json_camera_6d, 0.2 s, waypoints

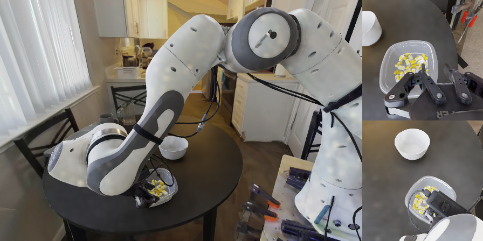R -97 257 627, 54 51 67, 41 54 -74, 48. Camera 578, 1 -91 -41
{"arm": {"position": [-0.097, 0.257, 0.627], "rotation": [0.738, -0.670, -0.075, 0.411, 0.535, -0.738], "gripper": 0.048}}

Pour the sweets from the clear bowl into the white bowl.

{"arm": {"position": [-0.084, 0.289, 0.649], "rotation": [0.751, -0.657, -0.070, 0.405, 0.540, -0.738], "gripper": 0.048}}
